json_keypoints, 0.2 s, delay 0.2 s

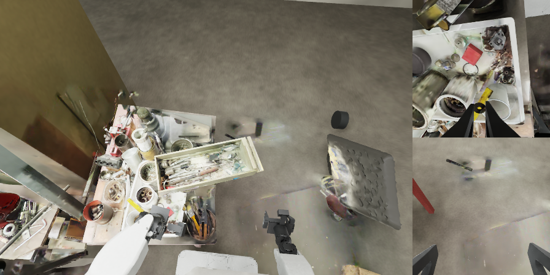R 368 -247 21, 81 -2 -59, 0 -100 4, 89. L 262 255 217, 20 7 -98, -97 16 -19, 11. Base. Head 6 59. Camera 155 64 1059, 51 5 -86, 10 -100 -1
{"right": {"points": [270.6, -244.7, 91.3, 367.6, -192.4, 18.9, 367.9, -301.7, 22.9]}, "left": {"points": [237.8, 247.4, 334.7, 246.8, 257.8, 214.4, 277.0, 252.9, 220.3]}, "base": [0.0, 0.0, 0.000], "head": [0.098, 1.026]}

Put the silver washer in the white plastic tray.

{"right": {"points": [270.5, -244.7, 91.0, 367.6, -192.4, 18.7, 367.9, -301.7, 22.6]}, "left": {"points": [240.5, 254.8, 289.2, 249.5, 264.5, 169.2, 276.0, 260.3, 173.9]}, "base": [-0.1, 0.1, -0.001]}
